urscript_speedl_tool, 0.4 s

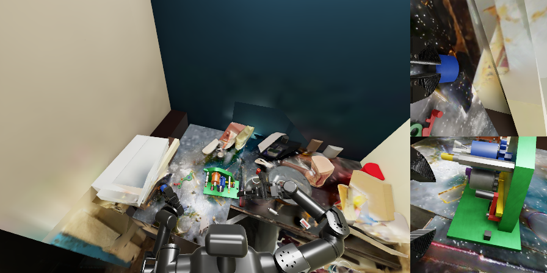R 245 1096 496, -69 71 16, 72 69 7, 69. L -295 1144 558, -50 51 70, 81 -1 59, 13. Camera 1192, 0 71 70, 100 0 0

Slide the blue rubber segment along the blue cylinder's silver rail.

speedl(in_tool([0.000, 0.000, 0.000, 0.00, 0.00, 0.00]), a=5) # right
rq_move(86) # right
speedl(in_tool([0.019, 0.064, -0.032, -0.15, 0.07, 0.00]), a=5) # left
rq_move(255) # left
